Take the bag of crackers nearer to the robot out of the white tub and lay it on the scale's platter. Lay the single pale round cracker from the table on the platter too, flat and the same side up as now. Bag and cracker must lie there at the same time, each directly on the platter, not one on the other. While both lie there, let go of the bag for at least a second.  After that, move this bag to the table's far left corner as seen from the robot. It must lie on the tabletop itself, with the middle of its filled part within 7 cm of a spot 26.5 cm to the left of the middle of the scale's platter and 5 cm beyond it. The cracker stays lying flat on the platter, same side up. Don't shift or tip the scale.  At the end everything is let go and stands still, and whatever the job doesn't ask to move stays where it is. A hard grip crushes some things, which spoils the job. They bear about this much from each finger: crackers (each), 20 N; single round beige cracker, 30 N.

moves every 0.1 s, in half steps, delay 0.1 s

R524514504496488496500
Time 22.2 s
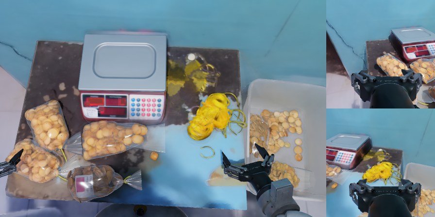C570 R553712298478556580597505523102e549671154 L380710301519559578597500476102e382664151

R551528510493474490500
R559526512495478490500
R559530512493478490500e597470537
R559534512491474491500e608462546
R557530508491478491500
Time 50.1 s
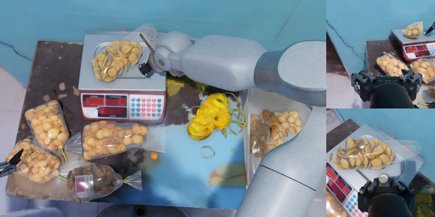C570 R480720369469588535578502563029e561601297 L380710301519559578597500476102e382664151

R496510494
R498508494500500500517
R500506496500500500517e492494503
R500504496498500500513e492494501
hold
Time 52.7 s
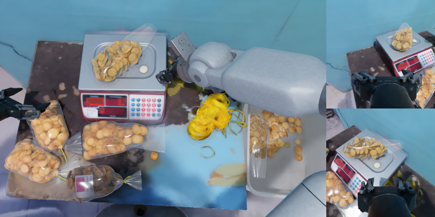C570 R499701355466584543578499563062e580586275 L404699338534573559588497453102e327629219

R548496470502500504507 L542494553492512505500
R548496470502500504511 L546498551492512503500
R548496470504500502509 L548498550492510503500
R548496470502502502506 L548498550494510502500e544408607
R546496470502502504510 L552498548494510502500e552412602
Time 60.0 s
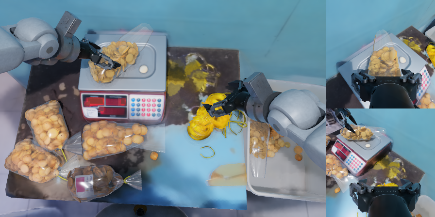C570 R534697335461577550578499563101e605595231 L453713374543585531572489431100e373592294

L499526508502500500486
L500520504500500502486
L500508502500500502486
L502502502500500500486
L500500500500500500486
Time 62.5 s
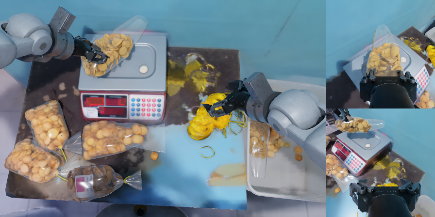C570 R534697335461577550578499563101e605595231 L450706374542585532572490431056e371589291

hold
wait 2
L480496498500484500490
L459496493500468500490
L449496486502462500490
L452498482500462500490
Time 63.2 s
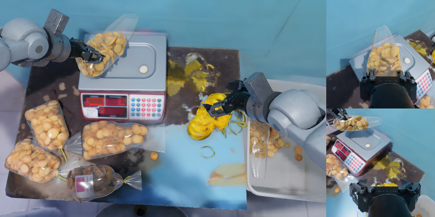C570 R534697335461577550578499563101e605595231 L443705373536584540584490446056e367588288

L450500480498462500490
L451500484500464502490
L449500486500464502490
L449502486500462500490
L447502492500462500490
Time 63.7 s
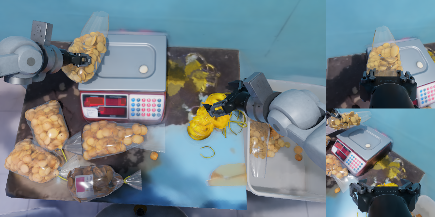C570 R534697335461577550578499563101e605595231 L430705370520584550597489479056e360587283

L447506492500462502490
L448506498500462502490
L448506500500462500490e480530498
L448508506500462500490e478542502
L450512508500460500490
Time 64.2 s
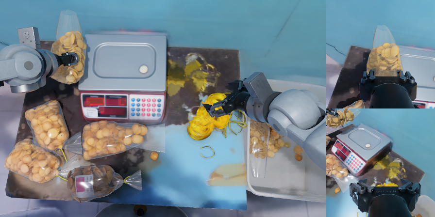C570 R534697335461577550578499563101e605595231 L416706369501584553598490514056e357591282

L455512515500462500490
L453514520500462502490e495544516
L454516524500462502490e495558518
L456522525500460500490
L458524527500460500490
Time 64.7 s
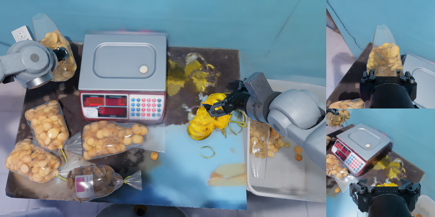C570 R534697335461577550578499563101e605595231 L404711372482585550587490547056e357602286

L462528527500460502490e516554529
L464536525500462502490e514568527
L469546520500462500490
L475554520502478500490
L479564520502494500490e503564508
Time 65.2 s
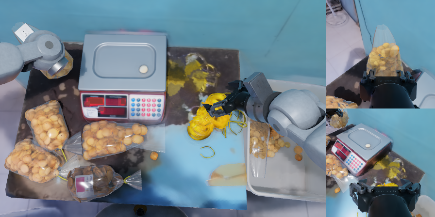C570 R534697335461577550578499563101e605595231 L397720378468585543569490571056e361614292

L477568514e494568500
L482552505
L491538509
L497534508
L498538502
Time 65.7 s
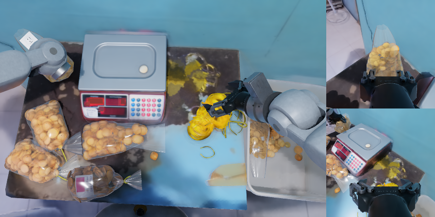C570 R534697335461577550578499563101e605595231 L394733380468585543569489572056e361624293

L498532502e506528504
L496524504e506524502
L500520502
L500514504
L502512504
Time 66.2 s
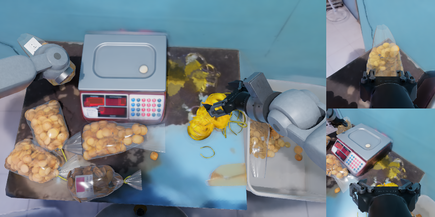C570 R534697335461577550578499563101e605595231 L393739380468585543569490572056e362628293

L500512502
L500512502
L500512502
L500508504
L500504502500500502540
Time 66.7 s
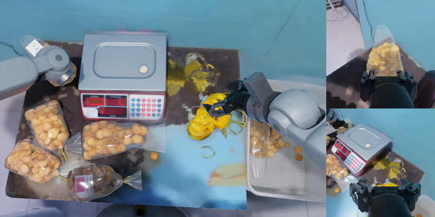C570 R534697335461577550578499563101e605595231 L393742380468585543569490572056e363629294

L502502502500500502540
L502502500500500502538
L500502498498500502519
L500502498498502500507
hold
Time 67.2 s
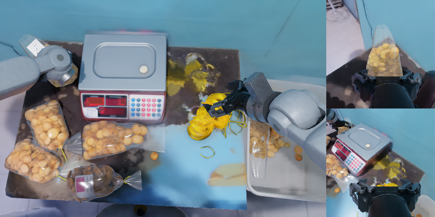C570 R534697335461577550578499563101e605595231 L393742381468584543569490572101e363629294

hold
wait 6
L513456483
L525412464
L533388457
L532392449
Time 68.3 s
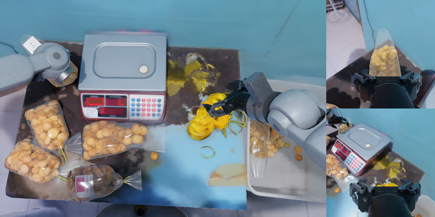C570 R534697335461577550578499563101e605595231 L396728375467584543569490572101e359623291

L520394440
L513394439
L507396435e459464459
L507398433e461466457
L507438459
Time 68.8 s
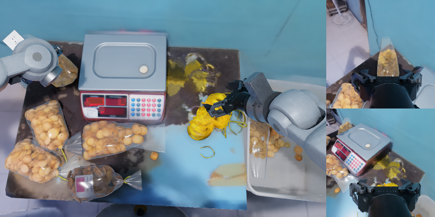C570 R534697335461577550578499563101e605595231 L397702360467585542569490572101e351612284

L507480487
L500502496
L498502498
hold
hold
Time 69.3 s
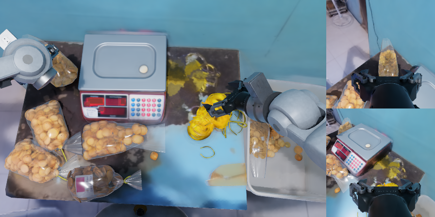C570 R534697335461577550578499563101e605595231 L398699358468584543569490571101e349610281

hold
hold
hold
hold
hold
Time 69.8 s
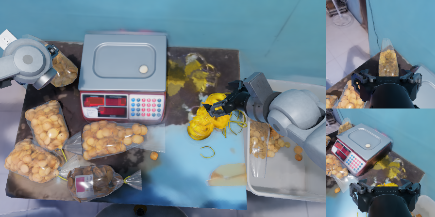C570 R534697335461577550578499563101e605595231 L398699358468584543569490571101e349610281

hold
hold
hold
hold
hold
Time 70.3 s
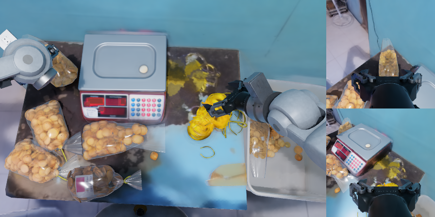C570 R534697335461577550578499563101e605595231 L398699358468584543569490571101e349610281

done
